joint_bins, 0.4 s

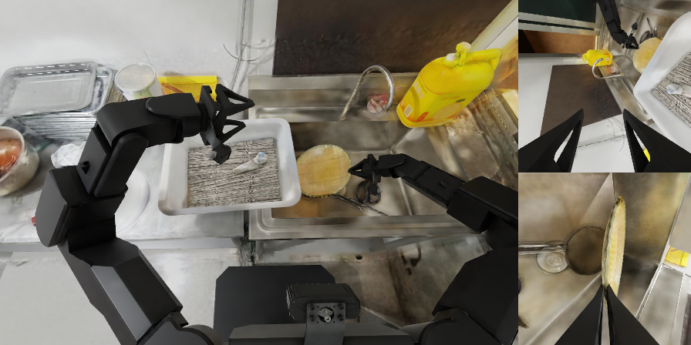R joints -77 53 110 -73 31 0 -42, 505 -276 -27, 22 68 -70, 23 66 71, 5. L joints 84 -46 -42 104 1 -65 12, 446 118 373, 39 -84 -37, -16 33 -93, 60. Camera 128 90 750, 43 -1 -90, -1 -100 1

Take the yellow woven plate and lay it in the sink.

143 111 133 153 132 118 130 0 128 128 128 128 128 128 128 153
